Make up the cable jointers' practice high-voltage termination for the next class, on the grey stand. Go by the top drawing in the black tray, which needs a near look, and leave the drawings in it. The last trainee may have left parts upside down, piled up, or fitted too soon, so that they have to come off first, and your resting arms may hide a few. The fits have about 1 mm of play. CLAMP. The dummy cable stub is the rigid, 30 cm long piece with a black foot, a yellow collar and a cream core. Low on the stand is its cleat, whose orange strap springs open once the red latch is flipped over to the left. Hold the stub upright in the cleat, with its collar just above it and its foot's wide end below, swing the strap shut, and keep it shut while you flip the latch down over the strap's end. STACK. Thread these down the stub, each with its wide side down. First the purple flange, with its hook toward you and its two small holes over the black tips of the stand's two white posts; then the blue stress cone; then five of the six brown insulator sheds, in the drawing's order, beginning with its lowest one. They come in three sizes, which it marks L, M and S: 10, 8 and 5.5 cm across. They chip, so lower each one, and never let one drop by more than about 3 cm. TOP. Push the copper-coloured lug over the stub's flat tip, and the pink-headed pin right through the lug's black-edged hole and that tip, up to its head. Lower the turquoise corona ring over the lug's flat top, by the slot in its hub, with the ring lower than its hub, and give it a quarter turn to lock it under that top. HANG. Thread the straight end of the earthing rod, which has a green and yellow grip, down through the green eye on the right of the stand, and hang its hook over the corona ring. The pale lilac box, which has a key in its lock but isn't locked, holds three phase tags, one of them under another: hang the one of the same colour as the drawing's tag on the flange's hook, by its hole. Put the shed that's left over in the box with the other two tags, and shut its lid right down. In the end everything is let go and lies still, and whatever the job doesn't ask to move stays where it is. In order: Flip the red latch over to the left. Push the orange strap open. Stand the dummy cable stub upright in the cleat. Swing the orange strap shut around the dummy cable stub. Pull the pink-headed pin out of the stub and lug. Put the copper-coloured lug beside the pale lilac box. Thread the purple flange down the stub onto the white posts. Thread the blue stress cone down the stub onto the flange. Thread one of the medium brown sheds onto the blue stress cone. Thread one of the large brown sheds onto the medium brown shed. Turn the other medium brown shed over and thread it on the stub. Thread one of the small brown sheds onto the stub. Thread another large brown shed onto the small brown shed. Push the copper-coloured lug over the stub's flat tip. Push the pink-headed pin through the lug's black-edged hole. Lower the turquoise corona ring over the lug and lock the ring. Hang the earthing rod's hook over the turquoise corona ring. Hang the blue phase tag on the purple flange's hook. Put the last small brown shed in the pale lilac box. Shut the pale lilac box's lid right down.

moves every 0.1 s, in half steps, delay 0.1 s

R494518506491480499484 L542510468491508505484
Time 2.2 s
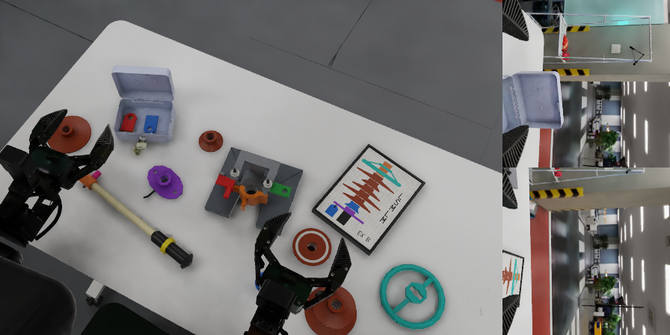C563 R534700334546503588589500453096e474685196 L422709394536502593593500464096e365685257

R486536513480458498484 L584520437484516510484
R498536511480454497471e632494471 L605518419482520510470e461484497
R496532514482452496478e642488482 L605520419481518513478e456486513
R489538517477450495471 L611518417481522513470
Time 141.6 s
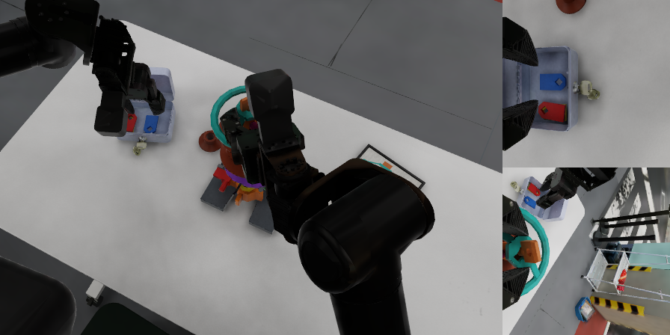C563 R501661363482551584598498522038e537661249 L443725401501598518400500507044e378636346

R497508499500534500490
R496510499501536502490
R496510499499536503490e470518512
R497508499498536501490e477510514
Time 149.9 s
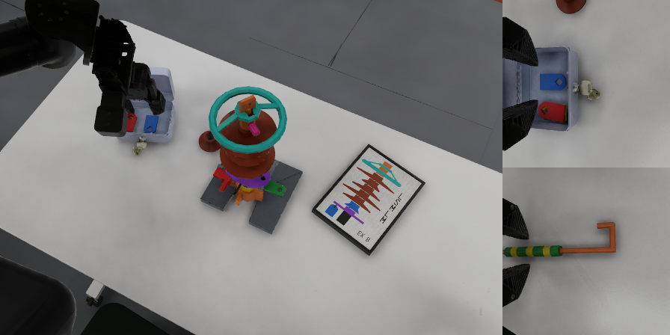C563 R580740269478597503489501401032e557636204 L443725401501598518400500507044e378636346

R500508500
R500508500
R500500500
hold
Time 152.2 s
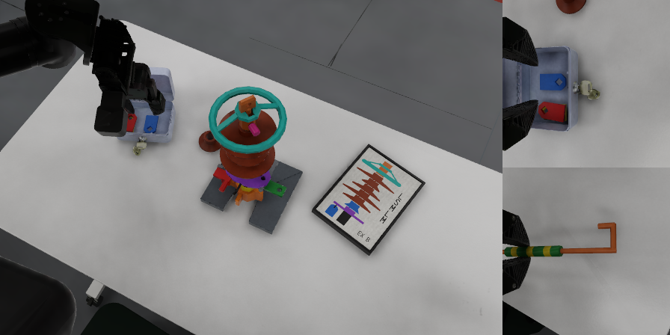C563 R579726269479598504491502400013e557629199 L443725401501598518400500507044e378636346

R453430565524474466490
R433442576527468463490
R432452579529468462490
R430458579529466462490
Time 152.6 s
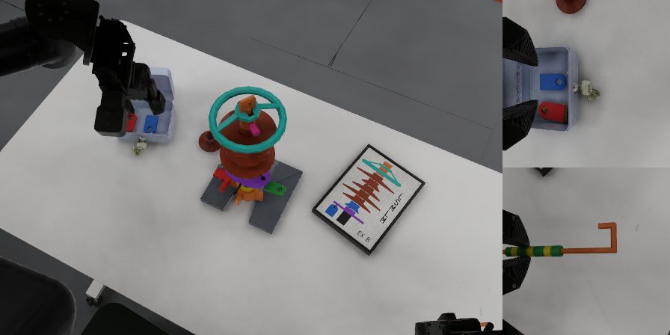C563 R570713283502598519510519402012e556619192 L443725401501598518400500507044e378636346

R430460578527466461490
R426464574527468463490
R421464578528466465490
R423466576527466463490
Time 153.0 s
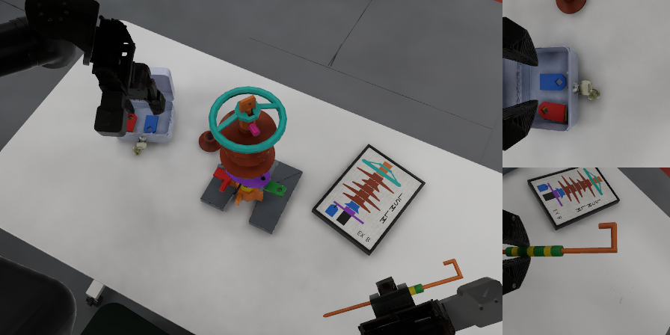C563 R558703301523587543540531414012e556620192 L443725401501598518400500507044e378636346

R425466577527468463490
R425470575526468465490
R426470574528468465490e488582527
R428470574527470463490e483586529
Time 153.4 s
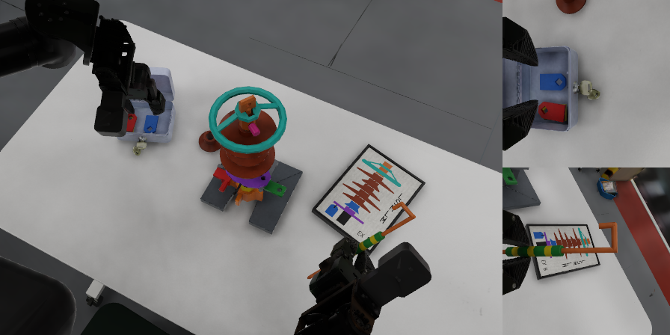C563 R545694318534566567569531434012e556631198 L443725401501598518400500507044e378636346

R430470573526472465490
R434468578527470463490
R434466578527468463490
R434468578525470464490
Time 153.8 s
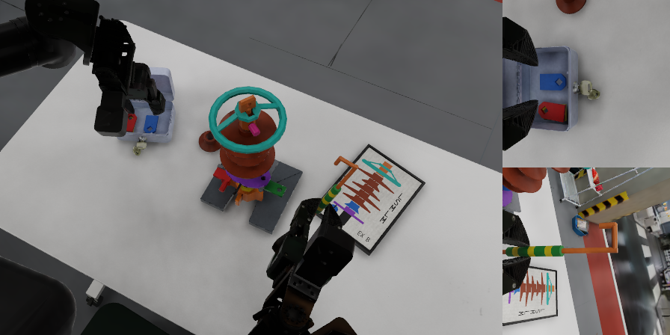C563 R530685335532540586589520458012e553646205 L443725401501598518400500507044e378636346

R437466579527470461490
R463484545515482478490
R493502509502496495490e492514503
hold
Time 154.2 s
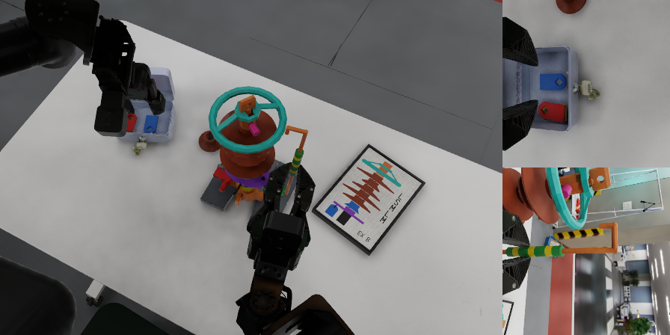C563 R521680347523521595597505475012e550653212 L443725401501598518400500507044e378636346

hold
hold
hold
R489504517
R480508533502502499490
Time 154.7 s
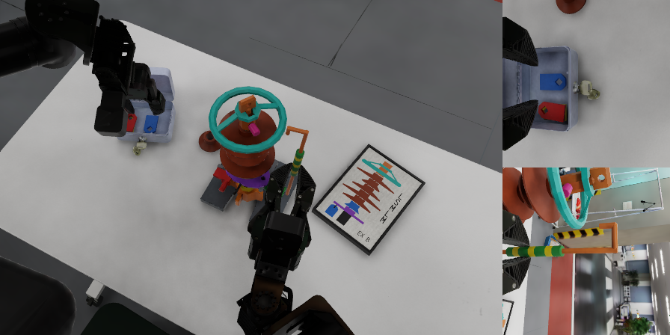C563 R520680347523521595597505475012e550654212 L443725401501598518400500507044e378636346

R487512528
R492520513
R499514504
R500506500
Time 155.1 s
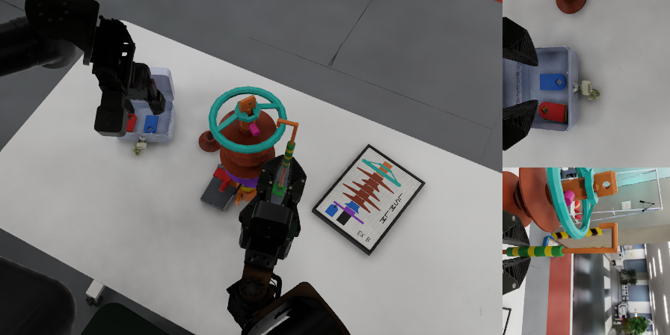C563 R518682352524520595597505474012e547659217 L443725401501598518400500507044e378636346

hold
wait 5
R501508497498502501490
R501514496
R499512496498504501490
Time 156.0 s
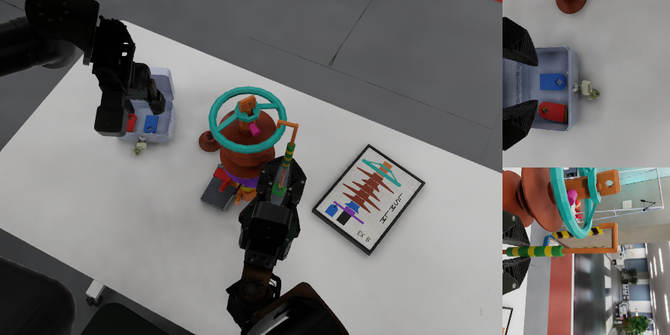C563 R518683351525521595596505474012e547659217 L443725401501598518400500507044e378636346

R496512501497502499490
R493512505499500496490
R495512504
R494512502499500496490
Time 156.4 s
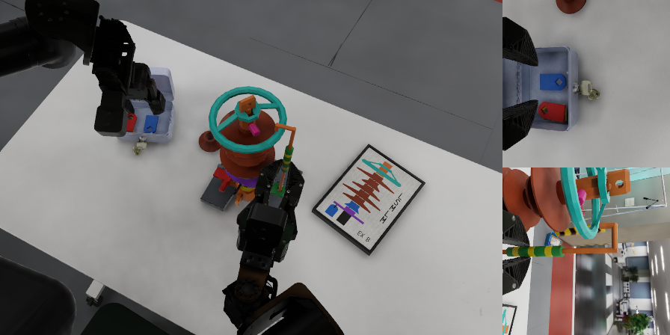C563 R517686351526521594596504473013e546660217 L443725401501598518400500507044e378636346

R494512502496500495490
R494512502496500495490
R497510503
R497512503
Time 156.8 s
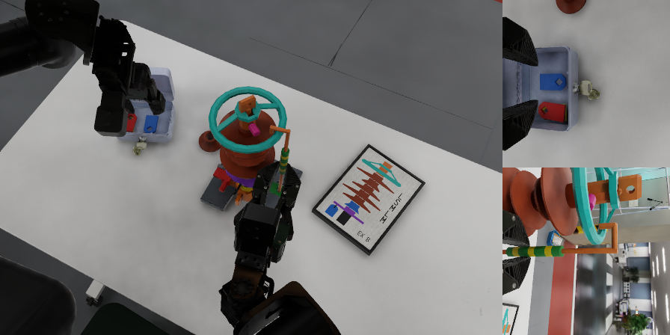C563 R516688352526522594596500473012e545661218 L443725401501598518400500507044e378636346

R499512503
R498514501
R498514501
R498512501
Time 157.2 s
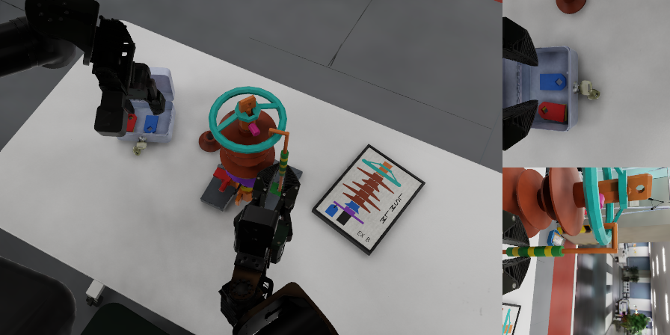C563 R516691352527522594596500473012e544662219 L443725401501598518400500507044e378636346

R498506501
hold
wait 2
R498500501500500500514 L501524504494500500493
R498500501500500500507 L503548508485500501493
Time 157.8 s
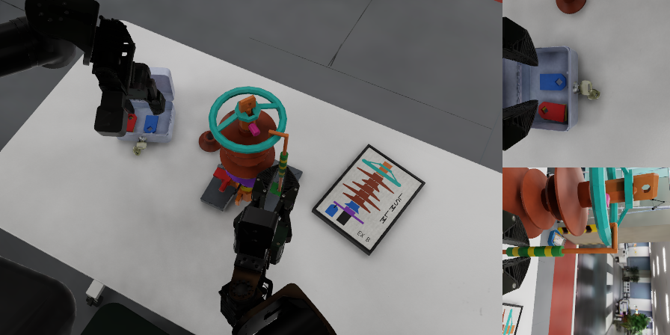C563 R516692352527522594596500473013e544663219 L444726401501599517400500507044e380636346

R500500500500500500505 L499552509488498502494
L497542510
R496494470 L496542508
R490488442 L496546501
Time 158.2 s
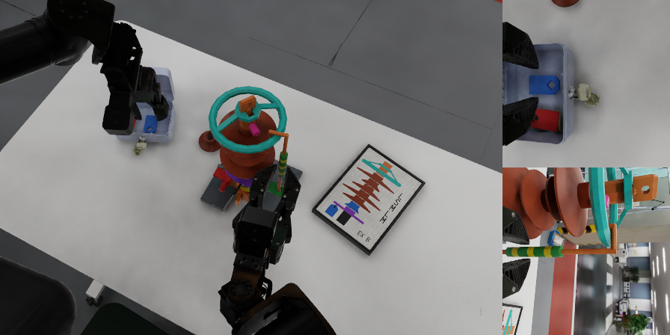C563 R516692351527522594596500473019e545662217 L445735403501599511400501506037e390638346

R501490423500484500500 L496528499
R517492420500472500500 L495510498
R546500425499462498500 L496502499
R554502437499452498500 L497502499
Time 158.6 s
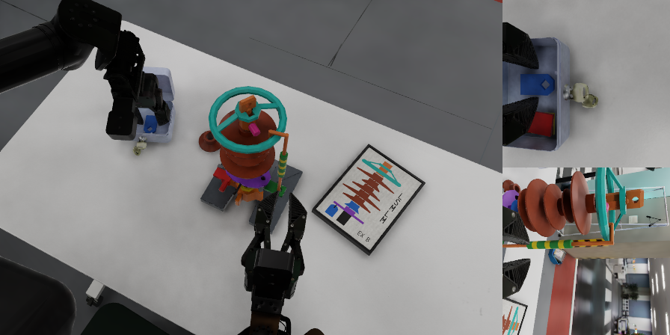C563 R516689337511521597599501488019e550650204 L444739403501599511400500506037e393640345

R574508440499454496500
R576506444501456496500
R568506451501462496500
R561504457501466496500
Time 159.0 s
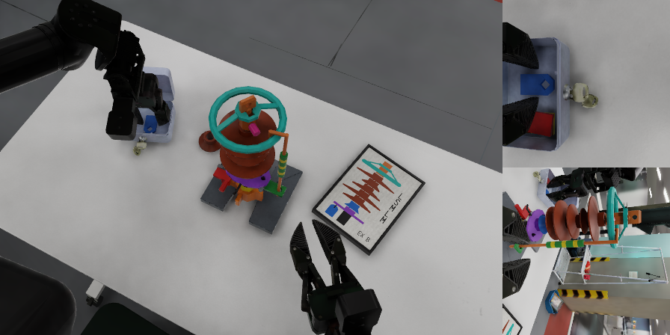C563 R527690324475521595597501525019e555632193 L444739403501599511400500506037e393640345

R538500480501482497500
R525496500
R501492504
R501492504
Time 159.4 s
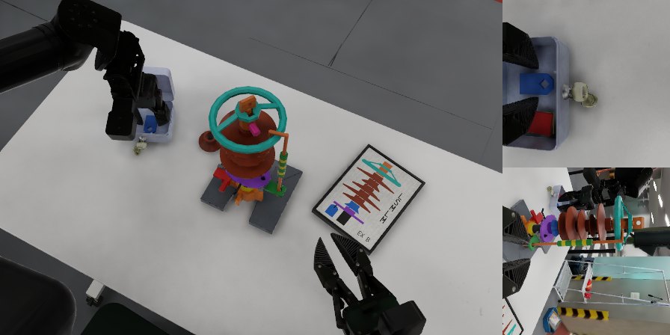C563 R533691320465521591593500536019e555629192 L444739403501599511400500506037e393640345

R501494504
R501494504
R501494502
hold
hold
